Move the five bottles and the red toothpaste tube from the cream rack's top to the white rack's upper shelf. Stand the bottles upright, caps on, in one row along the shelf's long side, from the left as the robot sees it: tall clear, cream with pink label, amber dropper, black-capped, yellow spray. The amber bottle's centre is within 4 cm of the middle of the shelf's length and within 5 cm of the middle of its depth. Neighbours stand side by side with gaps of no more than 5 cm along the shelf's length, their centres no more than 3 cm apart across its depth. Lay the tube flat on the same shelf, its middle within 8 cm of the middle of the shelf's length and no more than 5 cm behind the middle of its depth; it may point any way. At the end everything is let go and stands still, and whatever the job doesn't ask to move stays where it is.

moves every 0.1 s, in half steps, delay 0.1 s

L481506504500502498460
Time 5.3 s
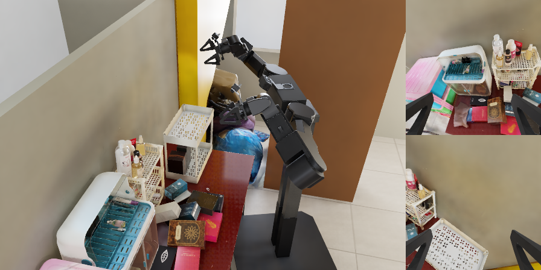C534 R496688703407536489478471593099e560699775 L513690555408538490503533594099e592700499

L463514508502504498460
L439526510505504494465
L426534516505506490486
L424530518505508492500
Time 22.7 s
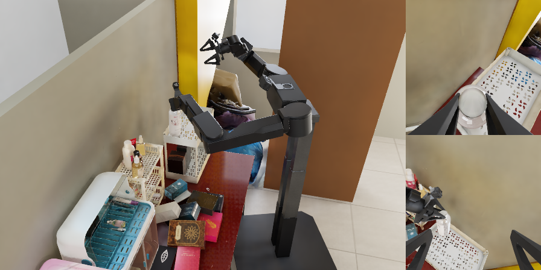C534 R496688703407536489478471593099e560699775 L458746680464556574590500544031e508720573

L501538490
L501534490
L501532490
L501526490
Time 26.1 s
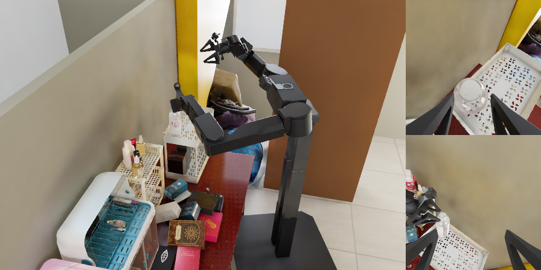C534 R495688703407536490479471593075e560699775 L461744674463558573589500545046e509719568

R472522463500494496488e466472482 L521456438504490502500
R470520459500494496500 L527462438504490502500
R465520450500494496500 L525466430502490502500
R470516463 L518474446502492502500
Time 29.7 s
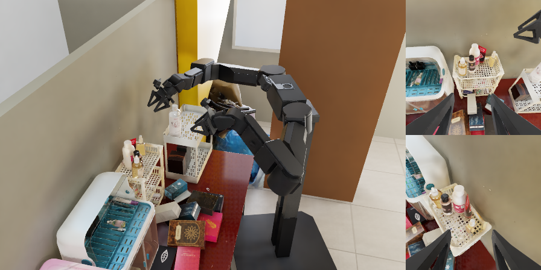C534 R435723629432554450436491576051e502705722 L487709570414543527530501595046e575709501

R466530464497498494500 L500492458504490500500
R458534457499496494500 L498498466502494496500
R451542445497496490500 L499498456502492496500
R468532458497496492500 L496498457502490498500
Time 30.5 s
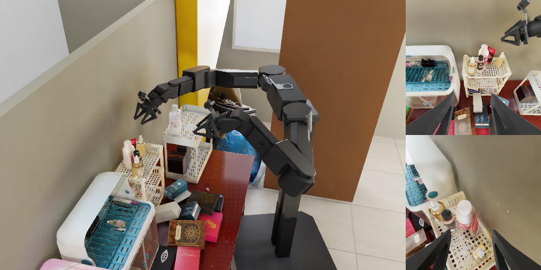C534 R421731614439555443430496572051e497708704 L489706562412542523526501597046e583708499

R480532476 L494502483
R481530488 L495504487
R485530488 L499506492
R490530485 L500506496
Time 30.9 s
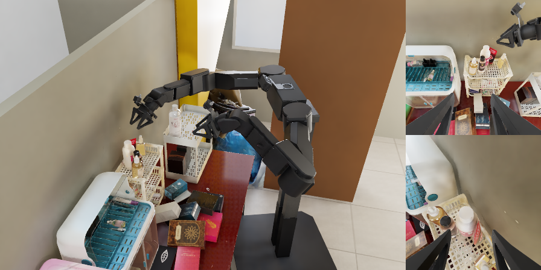C534 R417734610440556442430498571051e496708697 L488706560412542522525501597046e584708499

R494528483500498496500 L500504496
R496526483
R491526489
R493528487
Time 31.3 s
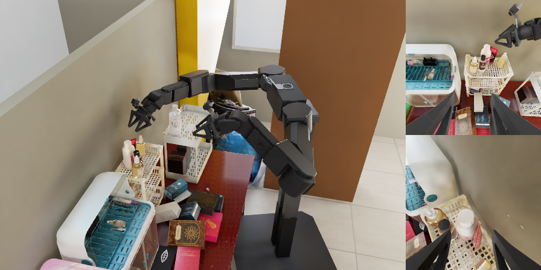C534 R415736608441556442429499570051e496709694 L488707560412542522524500597046e584708499

R497524488500498496500
R501520490
R500516496
R500516496
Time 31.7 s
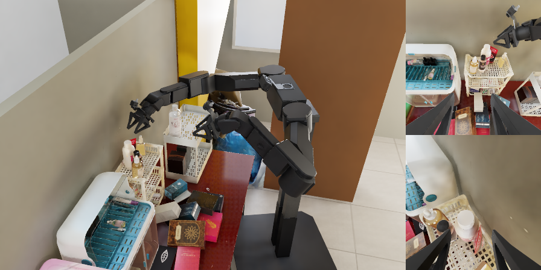C534 R414738607442556441429499570051e496709692 L488707560412542522524500597046e584708499

R503516494
R503516494
R505512492
R503506494
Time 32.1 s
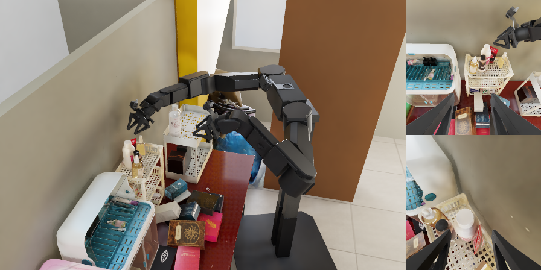C534 R414739607442557441428499570051e496710691 L488707560412542522524500597046e584708499

hold
hold
hold
hold
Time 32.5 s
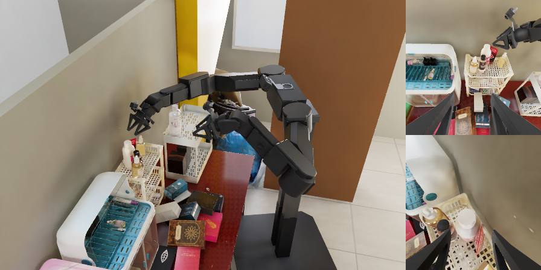C534 R415740606442557441428500570051e496710690 L488707560412542522524500597046e584708499

hold
R495512489
R490524477
R487534470
R489534475
R483526486
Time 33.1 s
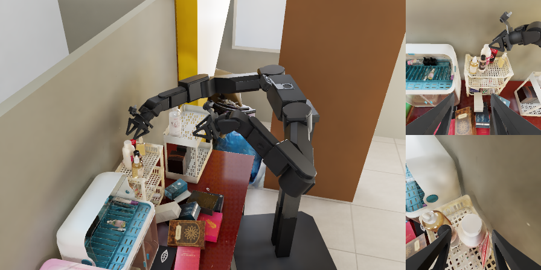C534 R414744601443556440428501569051e496711685 L488707560412542522524500597046e584708499

R484518498
R484516498
R490514495
R491516493
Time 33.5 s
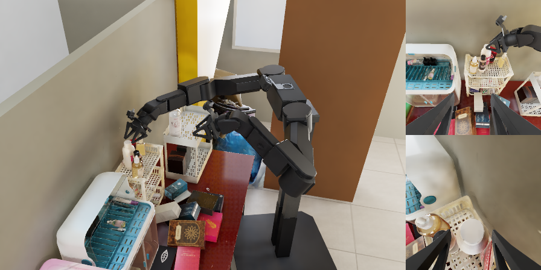C534 R411747599443556440428501570051e496712679 L488707560412542522524500597046e584708499

R492514495
R490514497
R490514497
R492510499
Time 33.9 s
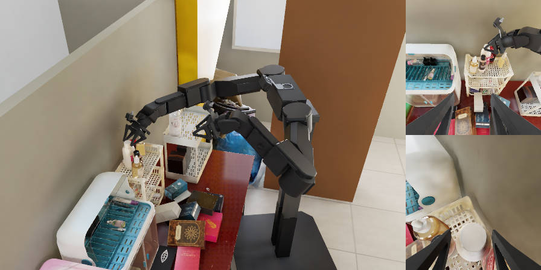C534 R410749597443556440428501569051e497712675 L488707560412542522524500597046e584708499

R496506502
R498502504
R498502504
hold
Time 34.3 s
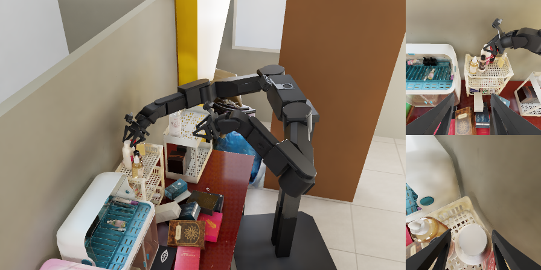C534 R410750597443557441428501570051e497712674 L488707560412542522524500597046e584708499

hold
hold
R498502502500502500470
R500500502500502500470
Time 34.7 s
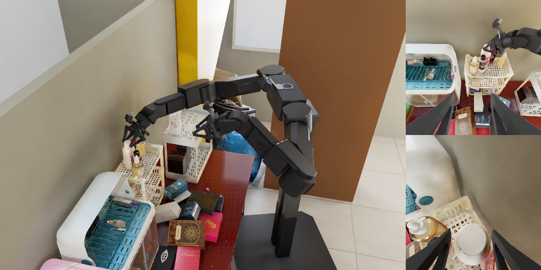C534 R409750597443557441428500570045e497712674 L488707560412542522524500597046e584708499

R500500500500500500483
R502500500500498500490
R500500500500500500490
R500500500500500500490
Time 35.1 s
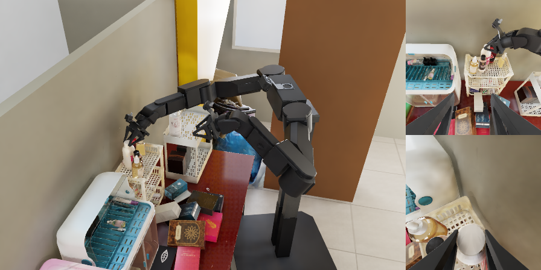C534 R409750597442557441429500570033e497712674 L488707560412542522524500597046e584708499

R500488498
R498476498
R494454495
R493436491
R487402489
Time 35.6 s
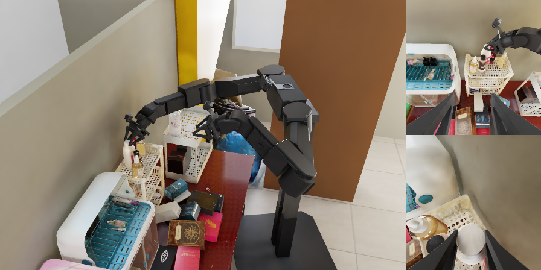C534 R410750597444559442428500570033e497711673 L488707560412542522524500597046e584708499

R486368484496502504490
R487336487493502507490
R493330489493502507490
R506342505495500506490
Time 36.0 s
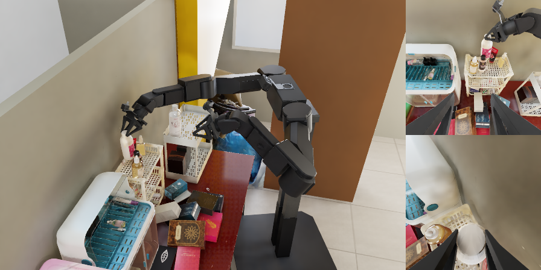C534 R408733596444561443428500570033e499702669 L488707560412542522524500597046e584708499

R514352516495502506490
R535372530493496507490
R545388553493496507490
R547420567495494508490
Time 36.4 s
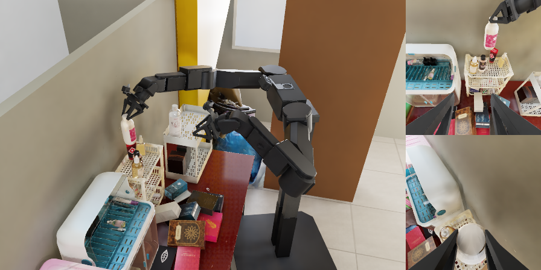C534 R412714600443561444430501572033e499693676 L488707560412542522524500597046e584708499

R550440560495494508490
R558454546495492506490
R544466521495492506490
R533478534496494504490
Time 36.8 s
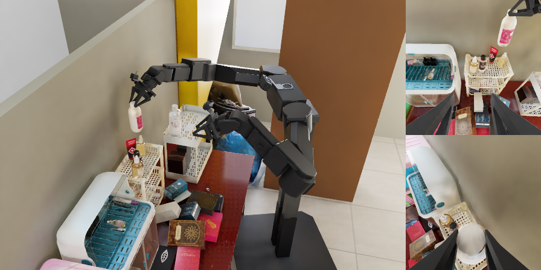C534 R419707613442559444430499571033e498693697 L488707560412542522524500597046e584708499

R529488551
R528492575
R516486562
R517486552
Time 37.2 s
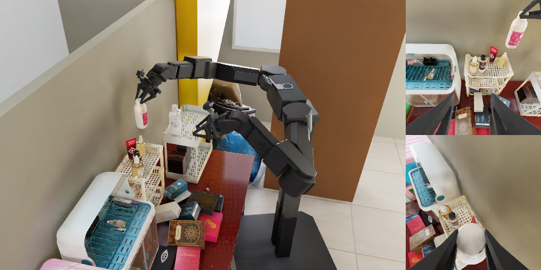C534 R423709623443559443429499571033e500696709 L488707560412542522524500597046e584708499

R521490550
R526492563496496504490
R510490559
R508492561
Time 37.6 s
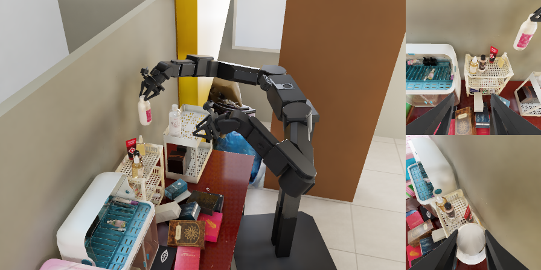C534 R426711633443559443429499570033e502698719 L488707560412542522524500597046e584708499

R514494556
R519496566496496502490
R506492559
R504492561
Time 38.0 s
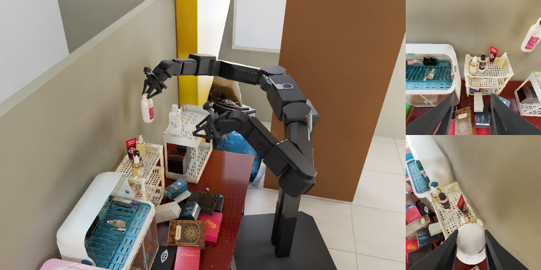C534 R428714645443559443429499570033e506701729 L488707560412542522524500597046e584708499

R512494556496498504490
R517498570496498504490
R508496561
R510494559
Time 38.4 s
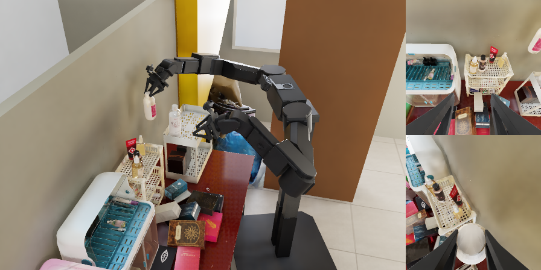C534 R429718656443559443429499570033e510703737 L488707560412542522524500597046e584708499

R519494552496498504490
R523496565496498504490
R512494560
R512496558
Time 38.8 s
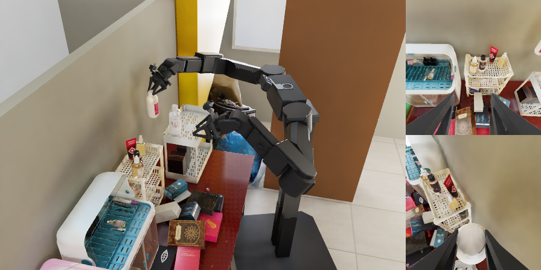C534 R431721667443559443429499570033e516706745 L488707560412542522524500597046e584708499

R523496551496498504490
R530500563496498504490
R518496558
R520496554496502502490
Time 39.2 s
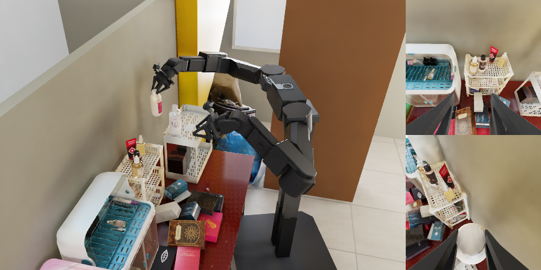C534 R434725675444559442428499569033e521707752 L488707560412542522524500597046e584708499

R531498548496498504490
R538502558495500506490
R523500553
R530504543
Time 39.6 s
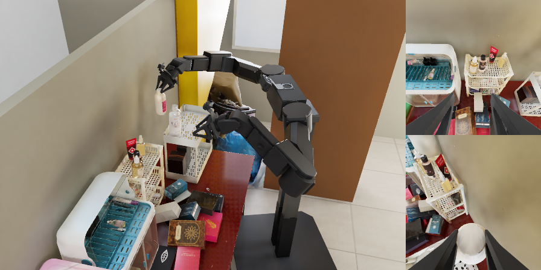C534 R439730687443559443429499570033e529709760 L488707560412542522524500597046e584708499

R541506534
R554512542
R534508540
R538510524
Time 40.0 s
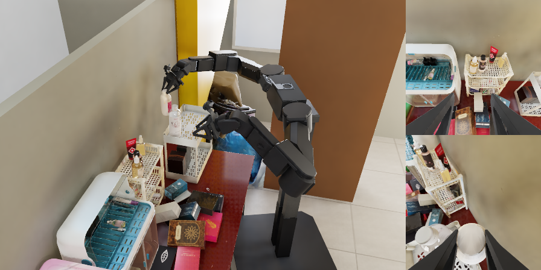C534 R446735695443559443429500570033e538711766 L488707560412542522524500597046e584708499

R550518505
R566530503
R545524515
R536522504
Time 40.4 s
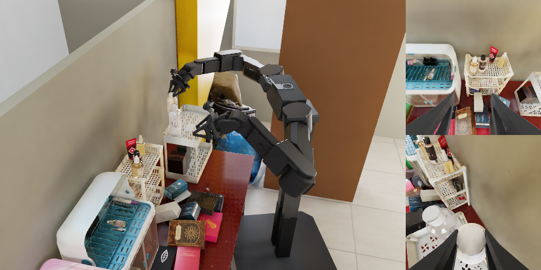C534 R455742697443558442429501570033e545712770 L488707560412542522524500597046e584708499

R533520491
R541526488
R537530496
R524514499
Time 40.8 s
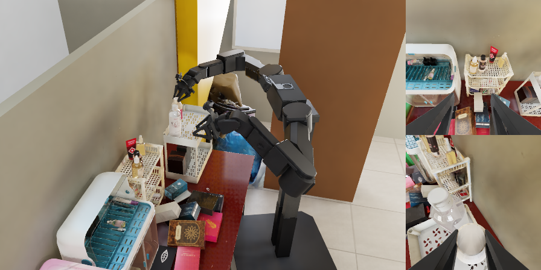C534 R460749696443558442429500570033e548712771 L488707560412542522524500597046e584708499

R514504499
R508504501
R508508503
R508506503
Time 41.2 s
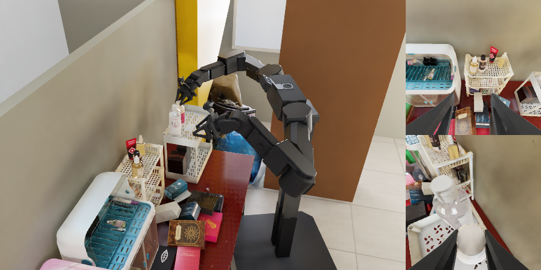C534 R463753695443558442428500570033e549713772 L488707560412542522524500597046e584708499

R506502503
R506500505
R506500505
R504498504
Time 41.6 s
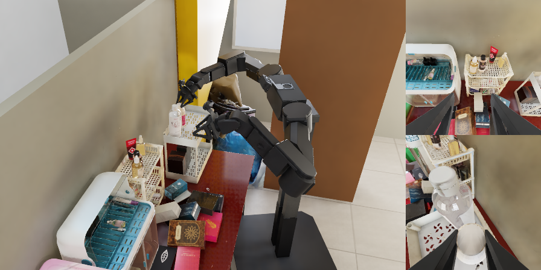C534 R464756694443558441428500570033e549714772 L488707560412542522524500597046e584708499

R504494504
R502488504
R502486504
R502486504
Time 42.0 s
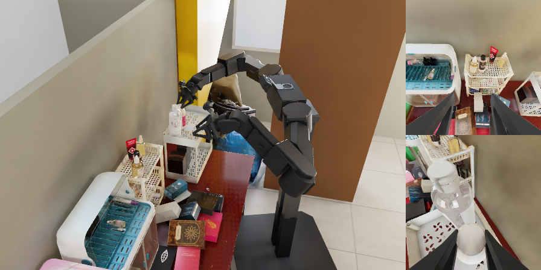C534 R464757694443558442428501570033e549714772 L488707560412542522524500597046e584708499

R502486504
R500486504
R498490502
R498492500
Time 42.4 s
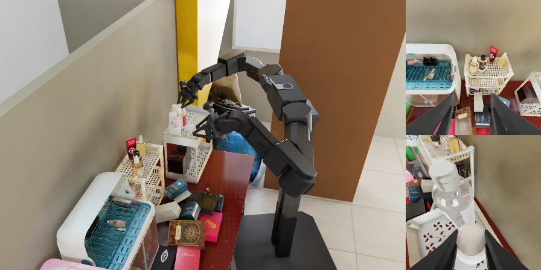C534 R465757695443558442429500570033e550714772 L488707560412542522524500597046e584708499

R498494500
R498494500
R500496500
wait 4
R498504500
R500512500
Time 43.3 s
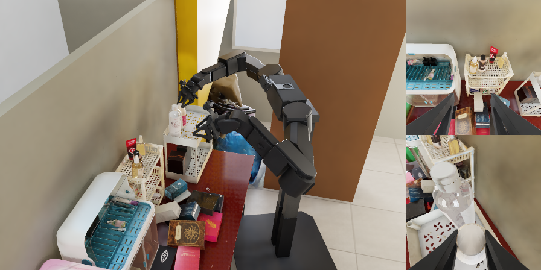C534 R464756695443558442429500570033e550714772 L488707560412542522524500597046e584708499

R500520500
R502528500
R504532500
R504538500501500494490
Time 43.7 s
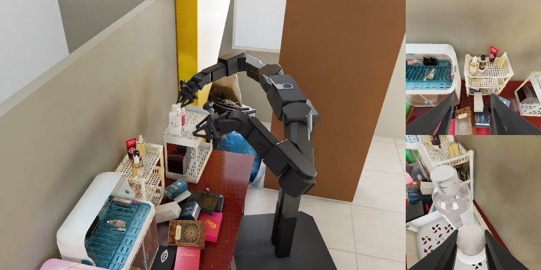C534 R464756695441556441428498570033e550714772 L488707560412542522524500597046e584708499

R504532500
R502528500
R500530500
R500530500
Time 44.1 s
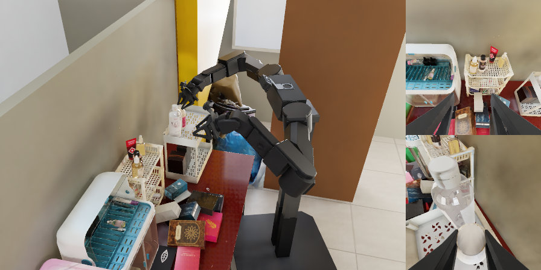C534 R465759695442556441428499570033e550714772 L488707560412542522524500597046e584708499

R500530500
R498526500
R498524500
R500522502
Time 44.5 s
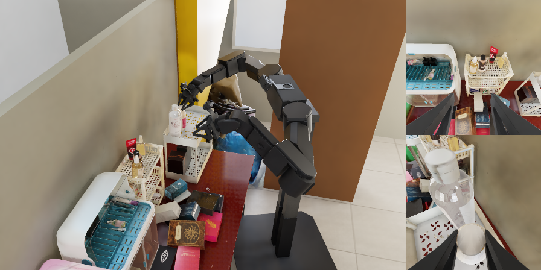C534 R465761695442556441429499570033e550715772 L488707560412542522524500597046e584708499

R500520500
R500520500
R500514498
R498510496
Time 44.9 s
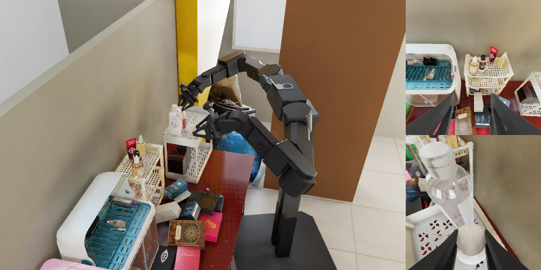C534 R465762696442557442429499570033e550715772 L488707560412542522524500597046e584708499

R500510496
R500508498
R500506498
R500506498
R502506498
R502504498
R502500500500500498517
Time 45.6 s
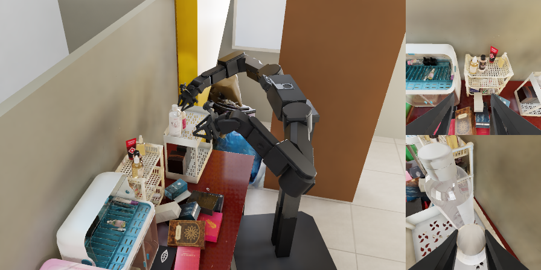C534 R464762695442556441429499570033e549715772 L488707560412542522524500597046e584708499

R502496498500500498517
R500494500500500500512
R500490500
R500490500
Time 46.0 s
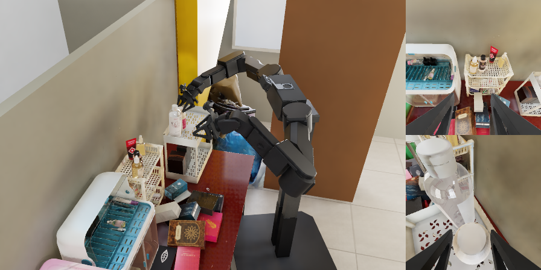C534 R464763695443558442429500570048e549715772 L488707560412542522524500597046e584708499

R500490500
R500490500
R500490500
R500490500
R500492500
R500494502
R500496502
R500496502
hold
R506478505
R513460509
R510426499
R503404490
R489396449497498506500
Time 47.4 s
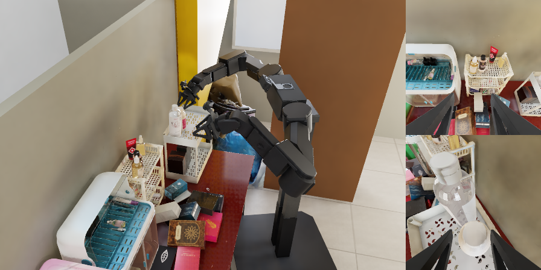C534 R466756695444559442429501570048e550713772 L488707560412542522524500597046e584708499

R480402420497498506500
R478428399497494506500
R485450398498490504500
R482468418498494502500
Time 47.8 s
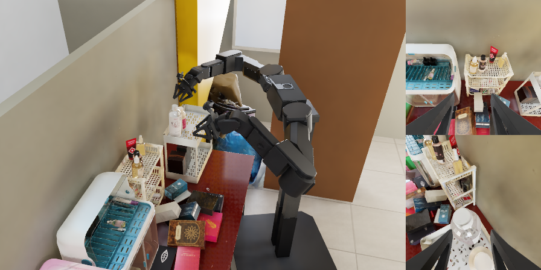C534 R462741683442558443430500572048e543712768 L488707560412542522524500597046e584708499

R486472444
R484480442
R476484439
R472484419
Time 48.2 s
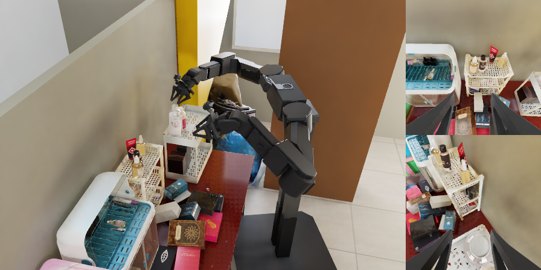C534 R459738672443558442429501571048e533713762 L488707560412542522524500597046e584708499

R478486439
R477496447
R470500445
R467498426
